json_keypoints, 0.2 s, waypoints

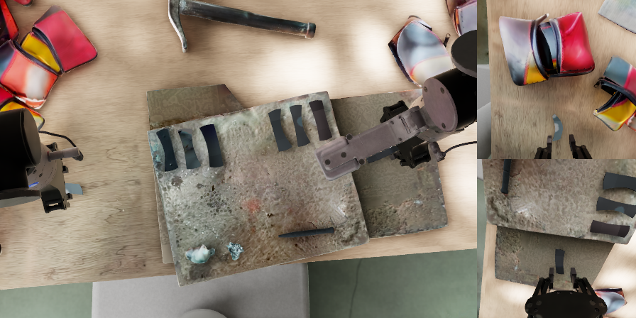R 327 -277 54, 1 0 -100, 93 38 1, 29. L 275 189 39, 1 0 -100, 98 18 1, 31. Camera 151 -7 857, 19 -6 -98, -2 -100 6
{"right": {"points": [325.5, -277.0, 174.1, 304.2, -285.9, 53.8, 349.9, -267.1, 54.5]}, "left": {"points": [274.0, 189.8, 159.2, 300.1, 193.9, 39.3, 249.8, 184.6, 39.0]}}

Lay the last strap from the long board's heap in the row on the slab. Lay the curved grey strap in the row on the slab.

{"right": {"points": [321.1, -272.0, 154.8, 297.9, -282.4, 34.9, 344.2, -263.2, 34.7]}, "left": {"points": [272.4, 195.5, 138.9, 296.6, 200.3, 18.9, 247.8, 191.5, 18.9]}}
